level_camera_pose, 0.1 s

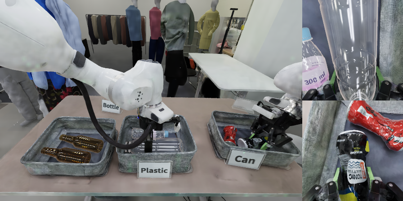R 480 458 364, -41 89 -20, -15 16 98, 53. L -1 456 332, 0 99 -16, 2 -16 -99, 71. Camera 494, 1 56 83, 100 -3 0
R620615341459589480485516598053 L500614333500599484502484401071

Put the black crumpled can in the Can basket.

R620615341459589480486515598013 L500613334500599485501485401031
